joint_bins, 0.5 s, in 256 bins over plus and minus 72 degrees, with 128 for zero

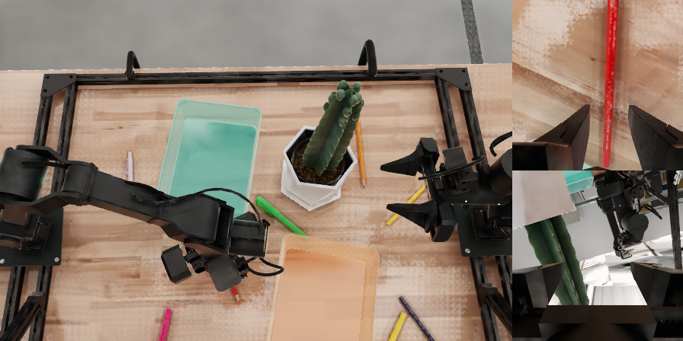R joints -11 2 1 0 -9 16, 23 -219 200, 5 100 -3, -96 6 28, 80. L joints -2 115 77 -48 -2 58, -47 88 34, 3 -5 -100, -40 91 -6, 26. Camera -269 21 980, 39 -1 -92, -2 -100 0

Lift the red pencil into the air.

128 128 128 128 128 128 255 128 129 126 131 128 128 84
